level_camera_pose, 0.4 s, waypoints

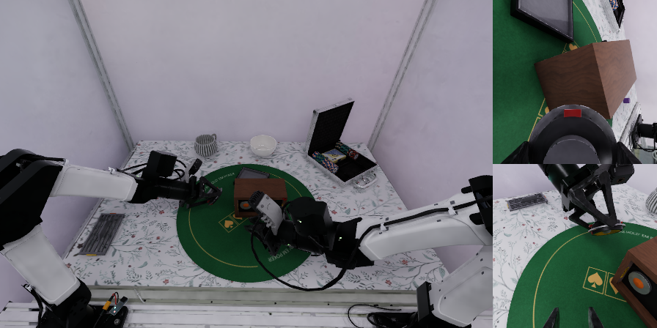R 9 515 360, -80 37 48, 49 -6 87, 23. L -110 551 492, 83 50 24, 56 -79 -26, 67. Camera 655, 0 65 76, 100 0 0
R502629340420537548549494587023 L472638373583550524556421474067

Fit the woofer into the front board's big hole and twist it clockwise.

R494623343418523552553500585023 L477630361594533510534409479056
